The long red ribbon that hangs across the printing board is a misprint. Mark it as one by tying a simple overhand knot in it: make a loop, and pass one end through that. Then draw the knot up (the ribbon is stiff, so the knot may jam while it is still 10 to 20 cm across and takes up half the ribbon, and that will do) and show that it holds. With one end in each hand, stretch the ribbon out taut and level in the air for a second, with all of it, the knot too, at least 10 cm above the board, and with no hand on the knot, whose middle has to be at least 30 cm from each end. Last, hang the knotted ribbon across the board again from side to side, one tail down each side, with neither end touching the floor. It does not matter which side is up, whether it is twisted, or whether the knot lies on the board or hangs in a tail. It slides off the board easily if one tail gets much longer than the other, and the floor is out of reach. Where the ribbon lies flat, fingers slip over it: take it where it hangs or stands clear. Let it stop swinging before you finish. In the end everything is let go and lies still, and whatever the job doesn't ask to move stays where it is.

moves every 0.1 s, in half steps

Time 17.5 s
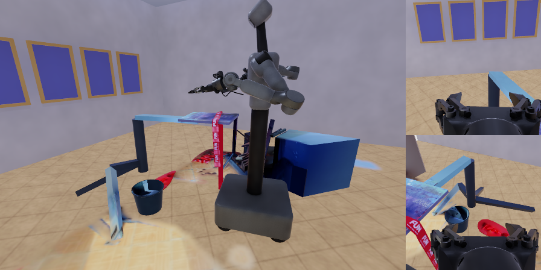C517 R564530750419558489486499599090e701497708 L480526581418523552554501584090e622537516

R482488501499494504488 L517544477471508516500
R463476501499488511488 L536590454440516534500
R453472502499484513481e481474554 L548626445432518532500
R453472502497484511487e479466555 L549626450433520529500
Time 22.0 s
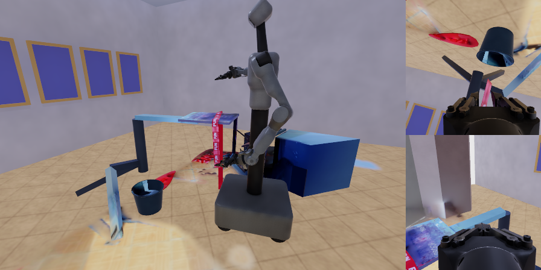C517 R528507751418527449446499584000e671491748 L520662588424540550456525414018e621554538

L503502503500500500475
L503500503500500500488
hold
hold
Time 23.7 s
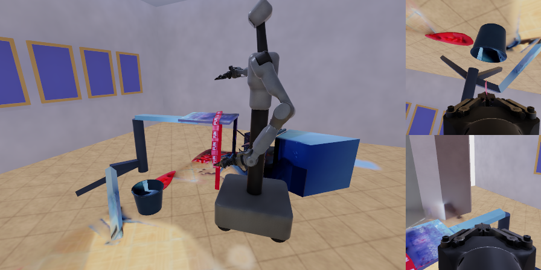C517 R527506751418525448446498584000e670490748 L514654570425540552452521415002e619548527

R492496502499500502500 L462434390492510510499
R492496502 L461426388490510511499
R491498504499498502500 L462412398489510513499e503452448
R489496505 L467402409487512514499e509450454
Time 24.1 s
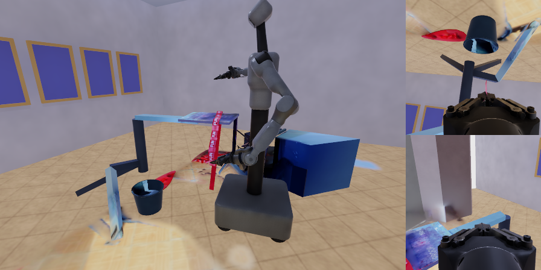C517 R526505752418523448446498584000e669490749 L508641551426538555445512417002e617540516

R490498502498498500500 L453394427487514516499
R490494501497498503500 L440386441488516517499
R489496499 L428382458488516519499
R489498499499498502500 L426386467488516519499e481472474
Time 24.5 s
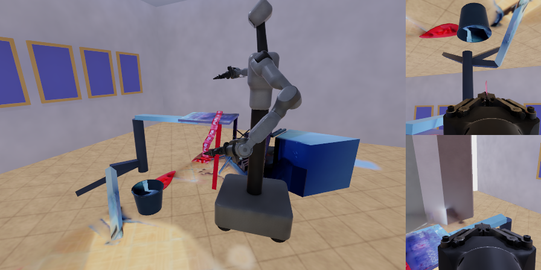C517 R524504752418521446445499583000e667490751 L496617538428535560435497424002e614528505

R489494499 L424384476490516519499e481482482
R489496499498496500500 L422382476490514519499
R489494497 L426376484489516521499
R487496497499496502500 L434376490489518521499
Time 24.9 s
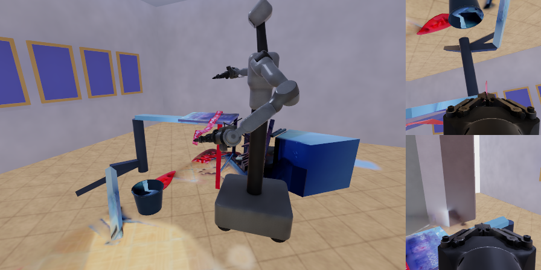C517 R522503751420519444443499582000e664489752 L481593534431530566428482433002e609523500

R487496497 L450370496489518523499e484482485
R485498498499496502500 L461364502488518526499e494488493
R482494494499496502500 L479362514488518526499
R482498494499496502500 L488360526488520528499
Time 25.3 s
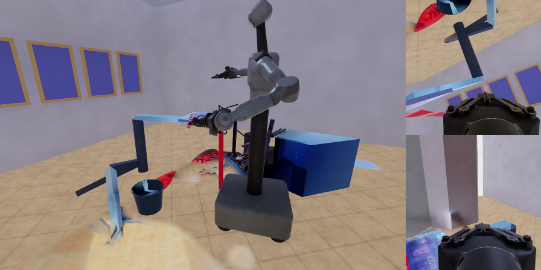C517 R519502750421517442440499580000e661488754 L474566536436525573424464445002e607519497

R482496492497494505500 L500364539490522527499e508496500
R481498490497494503500 L504368547490520527499e508508506
R479500489498494500500 L505366554493518529499
R481498488499494502500 L509368562492520527499
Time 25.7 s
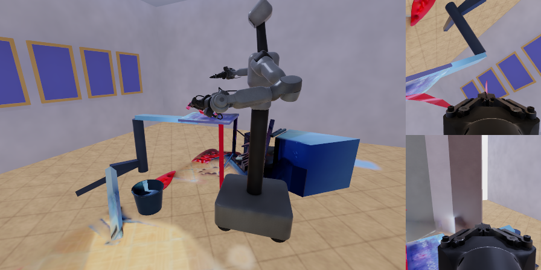C517 R515501749423513438437498578000e656486756 L476540546443518580426447459002e608518497

R480500486497494503500 L515374566492520527499
R480502486496494501500 L515374568494518526499e490520509
R487504491 L511426543498510515499e492524510
R495504497 L501470514500504506499
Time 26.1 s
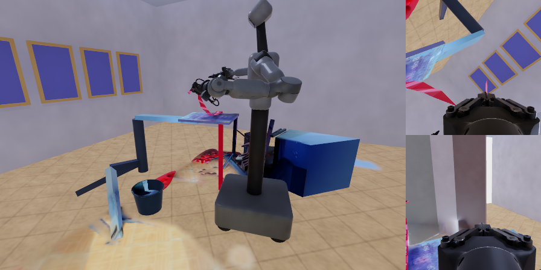C517 R512500747424511435435499576000e652485758 L478521556449514585430436468002e607520498

R500504500
R500504500
hold
hold
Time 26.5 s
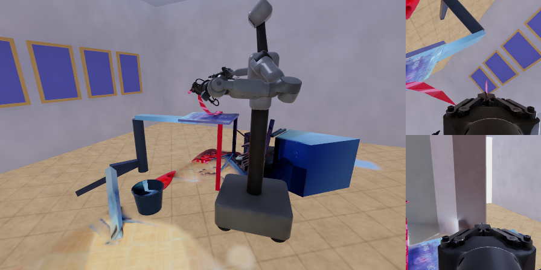C517 R512501747425511435435499576000e652485758 L478521556449514585430436468002e607520498

hold
hold
R492500492500496502500 L509450527499506511499
R484500485499494502500 L518400553497512521499
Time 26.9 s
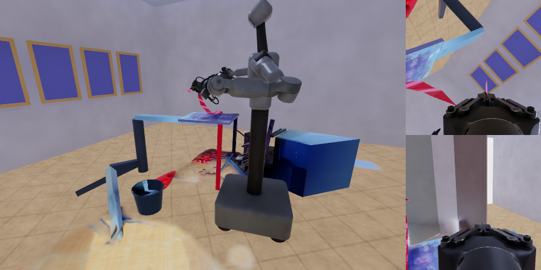C517 R511501746425511435434498575000e651484758 L478519557449513585431435469002e606520498

R478500479499492502500 L521374575494518526499
R478498477499492502500 L522382577494518524499e458504496
R474496471497490503500 L522386579496518524499e451502496
R471496468497488503500 L524386580498518523499
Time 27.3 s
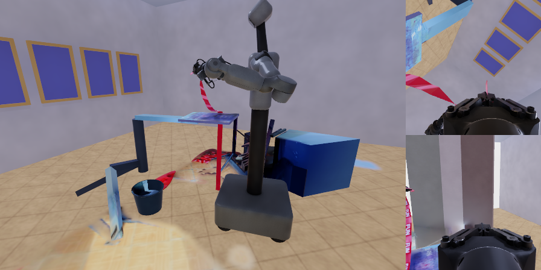C517 R506499741429507430429498571000e644482761 L483491574460508591441422480002e597518496

R470500464498488500500 L525388584497518521499
R469498460498488500500 L528392586499518519499
R468496456499488502500 L529396590499518519499
R467498453499488502500 L529400592498518517499
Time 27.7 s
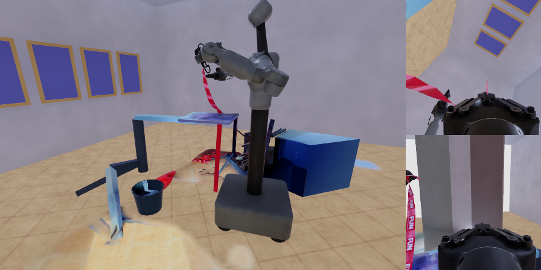C517 R500498734435505424424498565000e635480762 L488468592470504595450414488002e585509492

R466498447498488500500 L530408595498518517499
R467496444498486500500 L531414599498516517499
R468494438497486503500 L535422605500518515499
R469494436497486503500 L538428610499518513499
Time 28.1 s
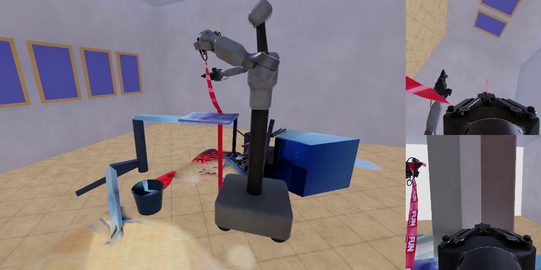C517 R494497722442502419419498558000e625478763 L494450613482501598459409493002e571491490

R471494427496488501500 L538444616497516511499
R472490422497488503500 L541452620497516511499
R476488415497488503500 L544462623496516509499
R476490413497488503500 L542468624498516509499
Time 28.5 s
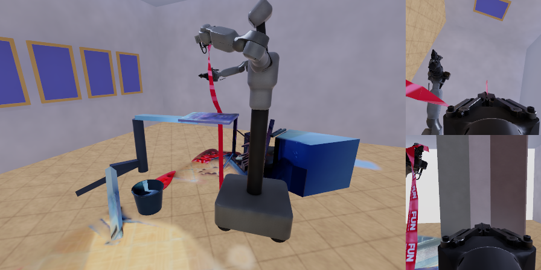C517 R489496710447500415415499553000e617477763 L500440634491501600465406497002e560470493

R478488406497488503500 L542472626498514509499
R475488403496488501500 L540472624498514507499
R478486398497488503500 L540474624498512507499
R480486398497490503500 L538476625500510506499
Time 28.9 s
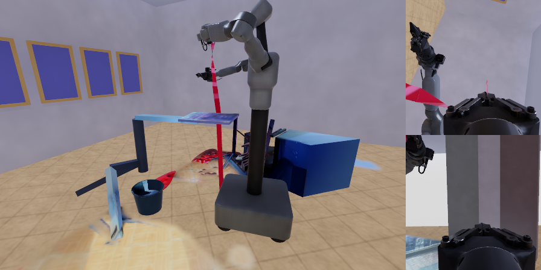C517 R484494689454496411411498546000e607476762 L510432664501501600471404501002e546445508

R482486395494490501500 L540482626499512504499
R483486393495490503500 L541486628499512504499
R484488388497490503500 L538490626501508504499
R486486388496490501500 L538494626500508502499
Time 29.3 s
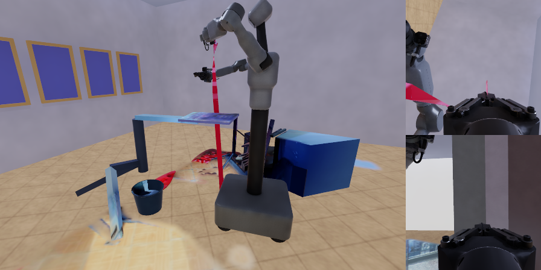C517 R479492669459493409409499541000e598476760 L519430690508501600474403504002e536431527

R494490429498494500500 L523498575
R501494473 L503498522
L493496498
hold
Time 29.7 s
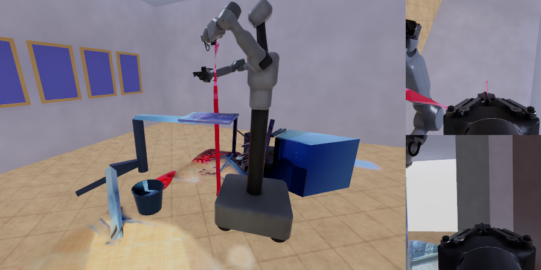C517 R479491663461492408408499539000e594476759 L520430696510502600474403504002e533428534

hold
hold
hold
hold
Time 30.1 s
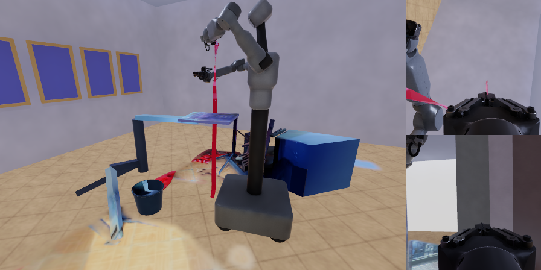C517 R479491663461492408408499539000e594476759 L520429696509502600474403504002e533428534

hold
hold
hold
hold
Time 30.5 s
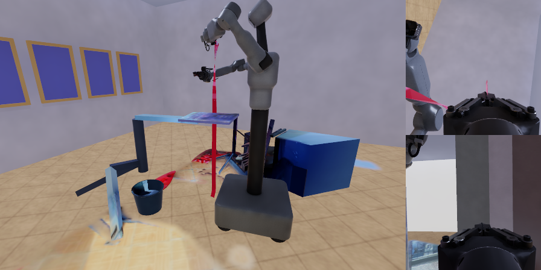C517 R479491663461492408408499539000e594476759 L520429696510502600474404504002e533428534

hold
hold
hold
hold
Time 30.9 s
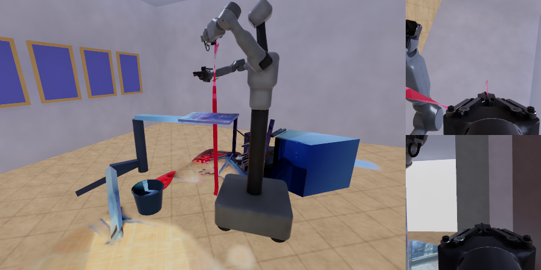C517 R479491663461492408408499539000e594476759 L520429696510502600474404504002e533428534

hold
hold
hold
hold
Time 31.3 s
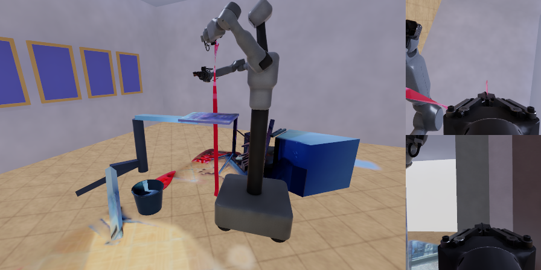C517 R479491663461492408408499539000e594476759 L520429696510502600474404504002e533428534

hold
hold
hold
hold
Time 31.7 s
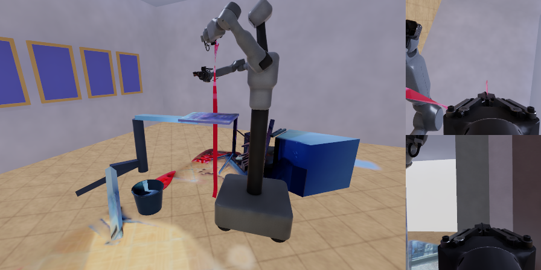C517 R479491663461492408408499539000e594476759 L520429696510502600474404504002e533428534

hold
hold
hold
hold
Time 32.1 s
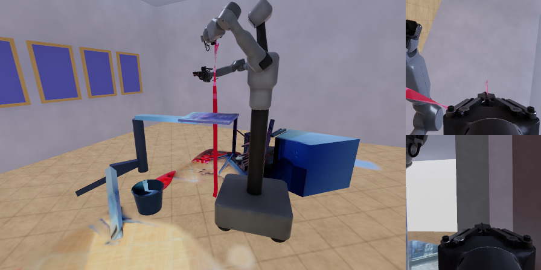C517 R479491663461492408408499539000e594476759 L520429696510502600474404504002e533428534

hold
hold
hold
hold
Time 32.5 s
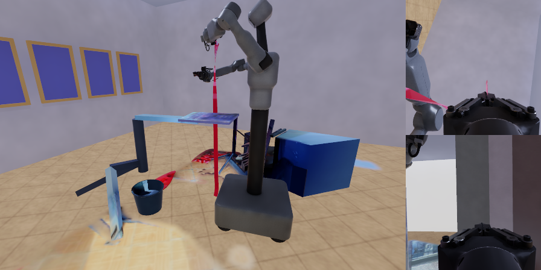C517 R479491663461492408408499539000e594476759 L520429696510502600474404504002e533428534

hold
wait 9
R538494486 L469504541501498496499
R574490475 L437508584499498490499
R589478475 L411522590499496486499
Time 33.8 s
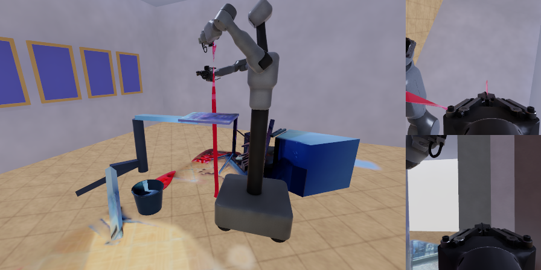C517 R488489659461493408408499539000e601475761 L513432707509502600470405504002e528428545

R582470481 L397522575500494485499
R568456483 L388536555500492484499
R556448486 L382546540499492482499
R545434489 L384560531499492482499
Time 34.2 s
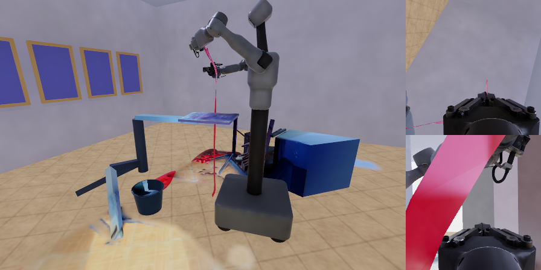C517 R501481656461493408408500539000e613475763 L492439718505501600458409503002e519434559

R539426490 L389568532499492482499
R533412492 L402582529499492480499
R529404493 L409590525499494480499
R517386496 L440608517498496476499e463578526
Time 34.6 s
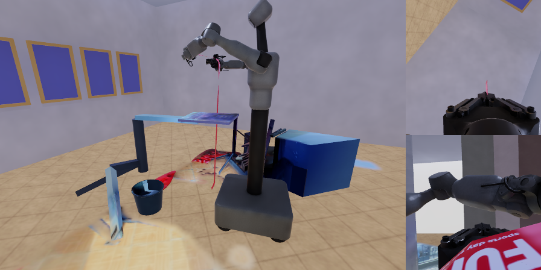C517 R506467654461493408408500540000e619473763 L476454723502501600447415502002e512443567

R510374498 L463620509497496472499e468582512
R502366501 L489624507494498468499
R500364500 L498622509490498469499
R496364499 L505624511486500470499
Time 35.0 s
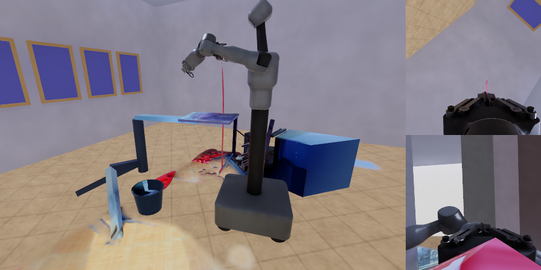C517 R507439655460493408408500540000e618468762 L471481725500506600429430504002e507458570

R495364497 L508630515484500469499
R493364498 L503628514486496469499e488558519
R493364498 L501626514486496469499e489560521
R491366498 L510626516486496469499
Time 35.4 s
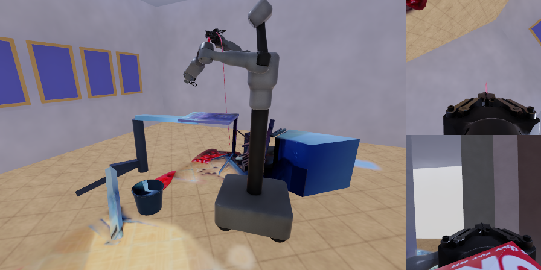C517 R506413655460493409408500540000e611459760 L473507728501516599415449509002e505469574

R491368498 L513624517486494469499
R487372499 L531624515487496466499
R487376497 L545622513487496466499
R483384498 L563614511488498468499
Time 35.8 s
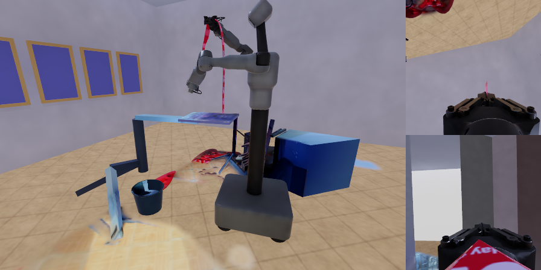C517 R503389657460493409408500540000e603448755 L479532731502525597405471509002e504480579

R483390498 L575608512490498469499
R479396499e474422453 L582606512490498469499
R477400500e478418446 L587604511488498468499
R483444498 L553560505493498481499
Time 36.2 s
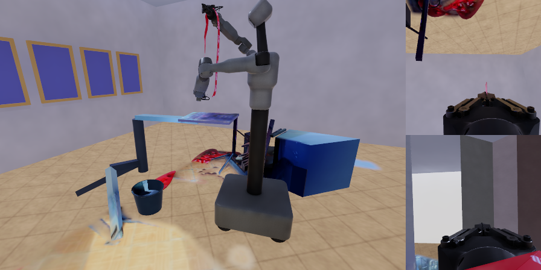C517 R499370658461492408408499540000e598435747 L495552733506531595401492508002e505488582

R492480494 L521518501e500498508
R497502495 Le500488506
hold
hold
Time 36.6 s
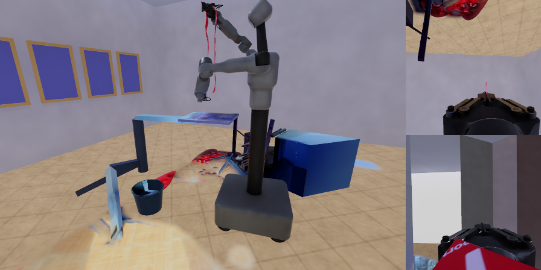C517 R499369657460492408408499540000e597433746 L496553733506531595401493508002e505488583

hold
hold
R483492504 L552512493499504494499
R465484509498498500500 L602526487497506488499
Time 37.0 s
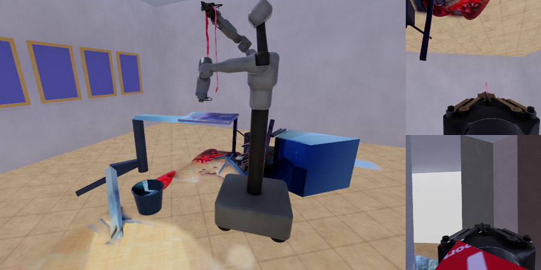C517 R498368657461492408408498539000e596433745 L498553733506531595401494508002e505488582

R451488510 L635528478498508482499
R447496511e475470465 L637520471497506478499
R450498513e477470465 L633506464496504474499e499488486
R448502513 L634496460497504472499e497484488
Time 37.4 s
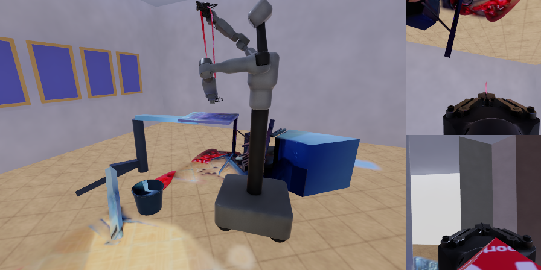C517 R488366660462491408408499538000e590428739 L528556727515531594401512511002e505490579

R449504511 L629480455498502469499
R445514512 L625470454499500465499
R450520513 L608444460501496454499
R455522511e476492477 L590426465500492444499e500494469
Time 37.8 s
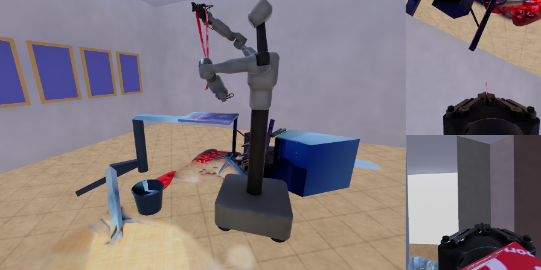C517 R479368663462491408408499538000e584427734 L550549718520526594409541508002e505490572

R467526508e488494486 L555398472501488440499e499476463
R474532504 L533380477501488440499
R486528503 L516364482504490441499
R489532505 L516362482504492443499e503470454
